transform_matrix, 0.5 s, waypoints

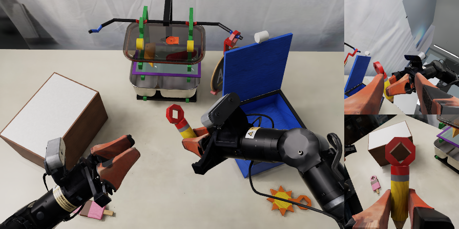R 244 -62 298, 35 71 -60, 77 -59 -25, 24. L 199 57 353, 52 -79 33, -78 -28 57, 44. Camera -20 -20 849, 50 0 -86, 1 -100 0
right matrix: 0.536 0.767 0.352 0.244 0.376 -0.590 0.714 -0.062 0.756 -0.251 -0.605 0.298; gripper: 0.024
left matrix: 0.352 -0.777 0.522 0.199 0.553 -0.277 -0.786 0.057 0.755 0.566 0.332 0.353; gripper: 0.044

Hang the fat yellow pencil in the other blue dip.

right matrix: 0.378 0.873 0.309 0.225 0.361 -0.446 0.819 -0.025 0.852 -0.198 -0.484 0.332; gripper: 0.011
left matrix: 0.352 -0.776 0.523 0.198 0.552 -0.279 -0.786 0.057 0.756 0.565 0.331 0.353
